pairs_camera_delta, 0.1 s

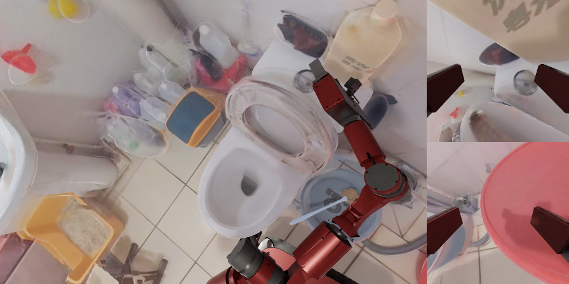R 875 604 960, 50 -63 59, 68 71 17, 92. L 277 -165 656, -13 -81 58, 72 33 61, 92. Camera 1466, -23 -11 -97

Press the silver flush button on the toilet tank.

R: rotation rx=+0.1 ry=+0.0 rz=+0.0 | L: position x=+4 y=-22 z=+47 rotation rx=+1.4 ry=-18.6 rz=+5.3
